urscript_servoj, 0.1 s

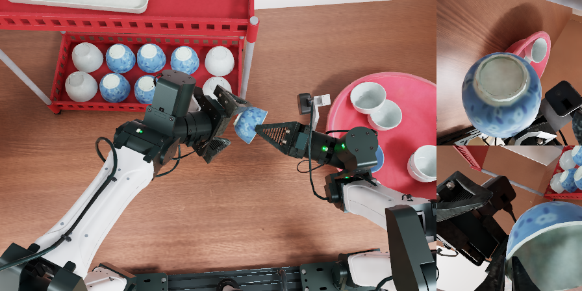R joints 4 86 21 70 -63 73, 296 -70 220, 37 93 2, 35 -11 -93, 4. L joints -28 85 63 -24 33 -80, 312 -16 220, 27 -76 -59, 49 -42 76, 96. Camera 33 38 899, 33 -2 -95, -6 -100 0
servoj([0.0754, 1.5094, 0.3643, 1.2298, -1.0955, 1.2735]) # right
rq_move(243) # right
servoj([-0.4882, 1.4780, 1.1061, -0.4119, 0.5682, -1.3891]) # left
rq_move(2) # left

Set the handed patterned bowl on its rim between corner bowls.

servoj([0.0807, 1.5383, 0.3522, 1.2370, -1.1077, 1.2941]) # right
rq_move(255) # right
servoj([-0.5283, 1.5777, 1.1072, -0.3315, 0.5218, -1.4314]) # left
rq_move(1) # left
